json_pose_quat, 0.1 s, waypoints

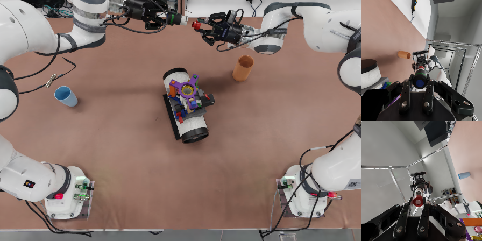R 555 -59 383, -3 94 33, -34 30 -89, 30. L 559 44 420, 2 -94 -34, 21 -33 92, 40. Camera -87 14 1038, 35 0 -94, -1 -100 0
{"right": {"position": [0.555, -0.059, 0.383], "rotation": [0.802, -0.570, 0.089, 0.151], "gripper": 0.030}, "left": {"position": [0.559, 0.044, 0.420], "rotation": [0.570, 0.815, 0.091, -0.053], "gripper": 0.040}}

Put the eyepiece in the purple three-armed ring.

{"right": {"position": [0.561, -0.045, 0.387], "rotation": [0.814, -0.573, 0.044, 0.083], "gripper": 0.000}, "left": {"rotation": [0.567, 0.804, 0.151, -0.095], "gripper": 0.000}}
